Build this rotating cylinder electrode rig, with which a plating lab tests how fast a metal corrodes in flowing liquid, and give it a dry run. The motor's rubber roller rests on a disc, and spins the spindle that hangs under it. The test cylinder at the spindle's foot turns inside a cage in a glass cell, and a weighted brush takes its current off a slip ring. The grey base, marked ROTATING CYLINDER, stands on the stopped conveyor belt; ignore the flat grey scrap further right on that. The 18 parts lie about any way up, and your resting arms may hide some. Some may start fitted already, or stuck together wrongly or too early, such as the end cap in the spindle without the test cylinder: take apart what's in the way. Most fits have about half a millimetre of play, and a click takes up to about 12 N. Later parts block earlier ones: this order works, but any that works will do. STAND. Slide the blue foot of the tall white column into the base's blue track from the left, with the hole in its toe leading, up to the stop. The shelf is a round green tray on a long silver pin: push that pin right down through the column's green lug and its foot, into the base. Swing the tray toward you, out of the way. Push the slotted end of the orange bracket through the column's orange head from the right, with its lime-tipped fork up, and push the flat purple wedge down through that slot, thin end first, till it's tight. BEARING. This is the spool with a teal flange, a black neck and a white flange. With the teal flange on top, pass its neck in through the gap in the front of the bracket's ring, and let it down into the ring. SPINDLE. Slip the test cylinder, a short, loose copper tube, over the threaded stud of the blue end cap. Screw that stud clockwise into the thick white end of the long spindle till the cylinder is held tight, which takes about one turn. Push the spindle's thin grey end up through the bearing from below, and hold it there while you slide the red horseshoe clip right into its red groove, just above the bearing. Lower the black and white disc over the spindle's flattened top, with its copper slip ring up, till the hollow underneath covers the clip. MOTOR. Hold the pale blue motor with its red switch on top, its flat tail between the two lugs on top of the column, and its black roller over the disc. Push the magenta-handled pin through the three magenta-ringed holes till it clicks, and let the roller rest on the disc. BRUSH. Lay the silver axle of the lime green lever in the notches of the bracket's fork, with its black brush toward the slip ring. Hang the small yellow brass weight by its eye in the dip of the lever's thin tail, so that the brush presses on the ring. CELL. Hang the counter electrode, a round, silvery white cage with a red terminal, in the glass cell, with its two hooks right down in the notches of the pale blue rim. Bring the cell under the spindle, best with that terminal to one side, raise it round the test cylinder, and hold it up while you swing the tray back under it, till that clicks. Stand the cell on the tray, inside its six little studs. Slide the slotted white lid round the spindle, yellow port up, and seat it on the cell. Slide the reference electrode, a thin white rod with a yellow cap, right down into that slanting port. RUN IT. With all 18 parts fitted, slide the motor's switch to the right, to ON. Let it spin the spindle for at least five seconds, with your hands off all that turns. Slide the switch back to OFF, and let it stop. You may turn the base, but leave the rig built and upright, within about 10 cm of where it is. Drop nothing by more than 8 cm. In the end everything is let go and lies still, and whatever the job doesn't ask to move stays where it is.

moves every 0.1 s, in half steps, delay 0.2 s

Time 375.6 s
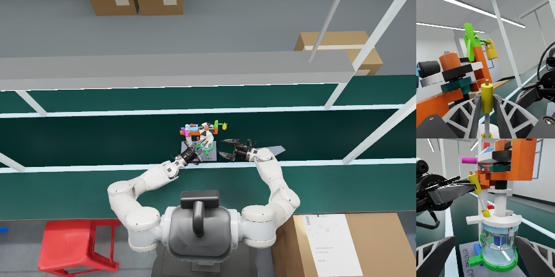C560 R512807413406506532532501595070e581770321 L494793416578482560563530428012e399763328

L499510502
L501510503e508514493
L501510503e508516493
L500510504
L500510504
